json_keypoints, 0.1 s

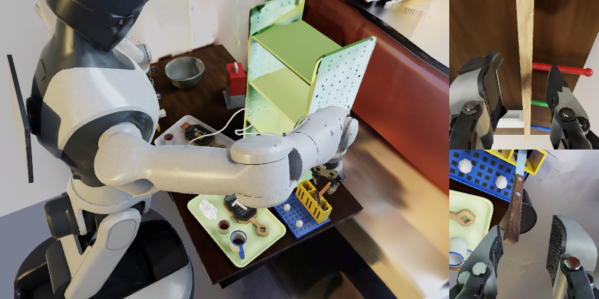R 500 -358 223, 12 -6 -99, 49 -86 11, 39. L 205 475 47, 1 14 -99, -100 5 0, 35. Camera -40 -735 1077, 31 57 -76, 88 -47 0
{"right": {"points": [486.1, -351.4, 341.9, 485.7, -332.7, 219.7, 514.8, -383.9, 226.1]}, "left": {"points": [203.9, 458.6, 165.4, 178.0, 476.8, 46.5, 232.5, 473.9, 46.7]}}

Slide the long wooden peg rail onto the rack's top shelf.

{"right": {"points": [482.5, -349.2, 367.7, 482.1, -329.8, 245.5, 511.8, -381.7, 252.0]}, "left": {"points": [203.6, 461.5, 151.1, 177.2, 480.0, 32.3, 231.2, 476.9, 32.2]}}
